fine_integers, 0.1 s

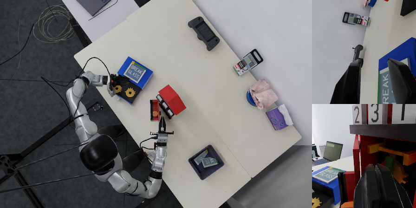R 326 -24 218, 61 77 20, 79 -61 -3, 0. L 305 253 140, 79 -60 -14, -33 -21 -92, 27. Camera 229 -99 1504, 9 12 -99, 80 -60 0
32629,-2438,21768,-14851,-6903,-17902,0,30502,25306,14018,-12940,17040,-17854,2683

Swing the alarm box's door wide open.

30008,-211,21707,-14870,-7038,-18044,0,30507,25299,14019,-12944,17044,-17845,2766
